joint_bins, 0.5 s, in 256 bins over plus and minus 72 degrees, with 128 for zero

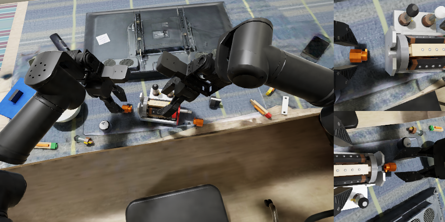R joints -81 -40 71 -106 -79 69 13, 460 -2 106, 10 52 -85, 94 -32 -8, 78. L joints -73 40 -70 -85 -4 24 -90, 505 151 53, -7 -22 -97, -95 33 0, 37. Camera 184 30 691, 38 -7 -92, -17 -98 0

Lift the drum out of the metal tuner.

129 130 131 127 133 127 127 187 128 128 128 128 128 128 128 92
